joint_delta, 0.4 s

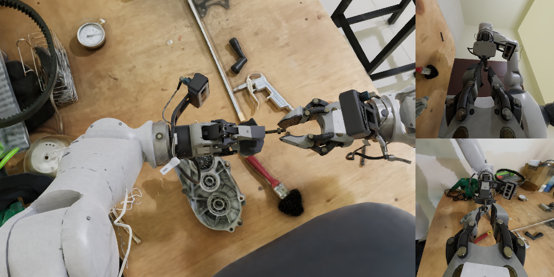R joints 15 -17 -59 -101 -43 -22 -56, 341 -188 220, 33 94 -1, 94 -33 0, 22. L joints -7 -104 80 -56 -165 -53 -83, 355 -145 223, -34 -94 1, 9 -2 100, 8. Camera 194 28 1017, 23 -11 -97, -44 -90 0

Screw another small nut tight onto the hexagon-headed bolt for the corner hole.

R497499501501500501496491 L500500500500500500500492
